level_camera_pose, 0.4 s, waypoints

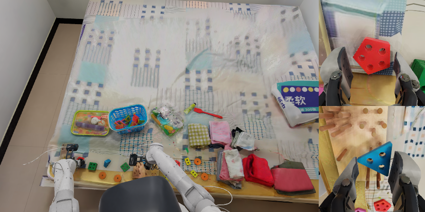R -76 1357 319, -27 96 2, 8 0 100, 46. L -515 1407 345, -2 92 39, 100 0 5, 63. Camera 1428, 0 88 47, 100 0 0
R481839330473596502508500600046 L371852336498592539600500505063

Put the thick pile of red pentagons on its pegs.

R481841329473596502508500600039 L371852337498592539600500505044
